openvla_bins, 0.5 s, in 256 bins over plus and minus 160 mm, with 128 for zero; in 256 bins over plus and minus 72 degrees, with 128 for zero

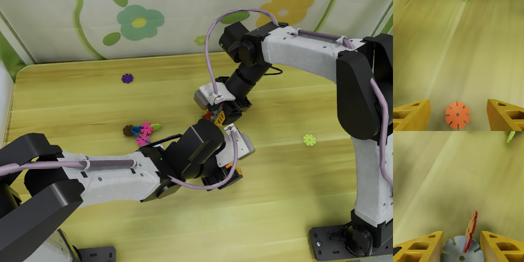R 43 -36 787, -52 65 56, -56 -75 35, 31. L 78 66 717, 65 1 76, 42 83 -36, 48. Camera 736, 4 -44 -90

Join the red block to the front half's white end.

128 131 137 129 127 127 53 130 129 131 126 128 126 129
